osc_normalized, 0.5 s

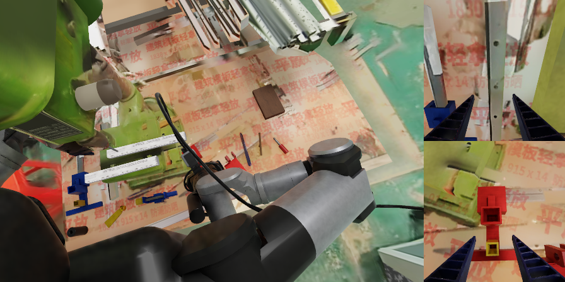R 243 -172 61, 53 15 -83, 27 -96 0, 60. L 438 176 64, 8 2 -100, -4 -100 -2, 62. Camera 74 -247 843, 31 1 -95, -31 -94 -11

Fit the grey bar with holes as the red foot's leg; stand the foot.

[0.139, 0.056, -0.191, 0.000, 0.000, 0.000, -0.18, 0.009, -0.033, -0.204, -0.028, 0.027, -0.008, -0.22]
